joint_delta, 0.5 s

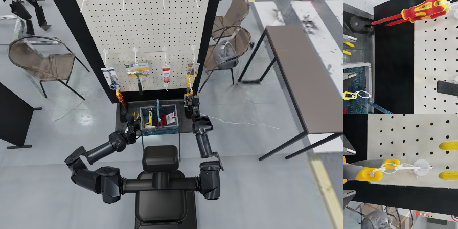R joints -19 -12 9 -98 -18 38 -10, 657 -217 309, 96 5 -26, 5 -100 1, 51. L joints -32 57 -60 -120 78 10 59, 509 202 270, 88 4 -47, 5 -100 0, 45. Camera -114 -36 1505, 46 -2 -89, -3 -100 1

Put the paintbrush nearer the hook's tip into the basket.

R465475534550459469477499 L500500500500500500500501
